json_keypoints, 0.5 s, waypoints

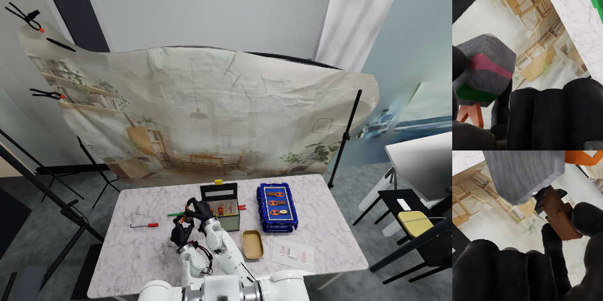R 441 163 356, 15 98 -10, -99 16 1, 21, tips -13 -141 196, -3 -163 188, -30 -137 94, -13 -136 82, 2 -128 80. L 419 175 266, 85 -52 -8, 51 85 -9, 43, tips -41 139 190, -29 185 186, -29 139 86, -18 136 76, 1 131 70. Camera -122 -17 1337, 70 -4 -71, -8 -100 -2
{"right": {"points": [422.6, 45.0, 367.8, 461.3, 159.8, 355.4, 421.0, 166.1, 356.0], "thumb": [-12.5, -140.6, 195.9], "index": [-2.6, -163.2, 187.5], "middle": [-29.7, -137.2, 94.3], "ring": [-13.3, -136.3, 82.4], "little": [1.9, -128.3, 80.1]}, "left": {"points": [316.8, 237.5, 274.7, 435.0, 202.0, 262.7, 402.9, 148.4, 268.5], "thumb": [-40.9, 139.5, 190.0], "index": [-29.4, 184.5, 185.9], "middle": [-29.0, 139.1, 85.7], "ring": [-18.0, 136.3, 75.9], "little": [0.9, 130.6, 69.7]}}

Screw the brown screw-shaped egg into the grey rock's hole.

{"right": {"points": [417.7, 46.7, 369.0, 466.3, 159.3, 356.9, 411.5, 169.2, 357.7], "thumb": [-18.6, -135.1, 198.4], "index": [-6.6, -171.0, 192.4]}, "left": {"points": [315.6, 230.4, 274.9, 429.3, 188.1, 264.1, 408.7, 152.3, 267.9], "thumb": [-41.3, 139.6, 190.0], "index": [-29.6, 184.8, 185.9]}}
